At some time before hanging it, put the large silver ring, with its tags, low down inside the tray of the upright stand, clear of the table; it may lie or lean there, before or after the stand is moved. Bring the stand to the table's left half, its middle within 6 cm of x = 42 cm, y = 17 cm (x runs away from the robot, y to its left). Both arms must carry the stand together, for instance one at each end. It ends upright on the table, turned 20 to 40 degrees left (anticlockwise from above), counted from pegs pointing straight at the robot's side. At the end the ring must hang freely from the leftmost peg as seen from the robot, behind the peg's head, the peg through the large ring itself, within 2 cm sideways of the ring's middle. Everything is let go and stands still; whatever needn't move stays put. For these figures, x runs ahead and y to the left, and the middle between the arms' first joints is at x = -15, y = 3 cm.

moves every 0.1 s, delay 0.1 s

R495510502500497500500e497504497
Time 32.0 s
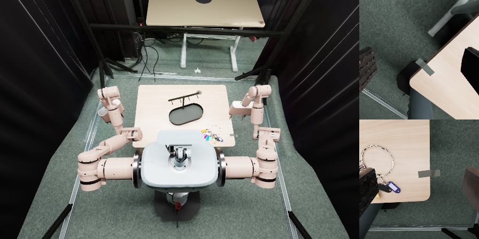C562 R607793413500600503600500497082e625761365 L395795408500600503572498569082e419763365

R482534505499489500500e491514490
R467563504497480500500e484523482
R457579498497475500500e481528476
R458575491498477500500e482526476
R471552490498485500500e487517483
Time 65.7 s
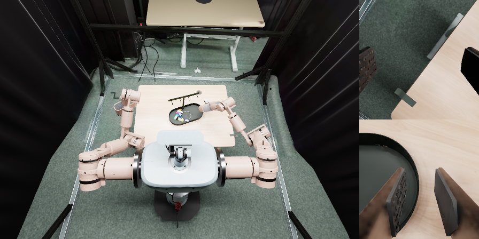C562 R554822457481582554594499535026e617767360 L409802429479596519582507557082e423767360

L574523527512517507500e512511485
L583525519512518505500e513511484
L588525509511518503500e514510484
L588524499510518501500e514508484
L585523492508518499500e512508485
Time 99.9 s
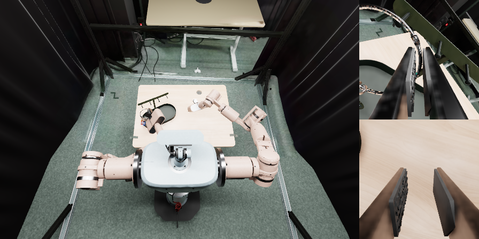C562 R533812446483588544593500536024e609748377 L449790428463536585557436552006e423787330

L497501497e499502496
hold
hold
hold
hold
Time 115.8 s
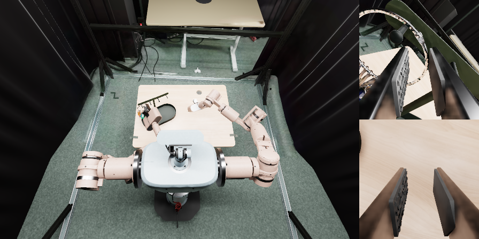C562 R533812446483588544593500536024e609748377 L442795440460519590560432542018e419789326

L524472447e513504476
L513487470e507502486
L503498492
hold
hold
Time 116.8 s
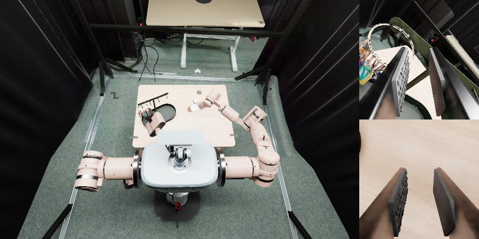C562 R533812446483588544593500536024e609748377 L449787426460519590561432541018e423790320

hold
hold
hold
hold
hold
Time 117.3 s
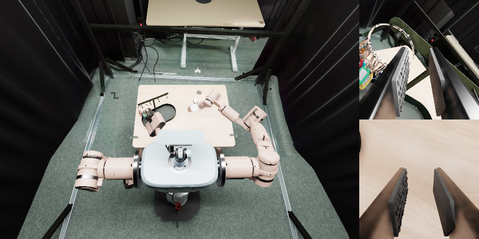C562 R533812446483588544593500536024e609748377 L449787426460519590561432541018e423790320

hold
hold
hold
hold
hold
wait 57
done
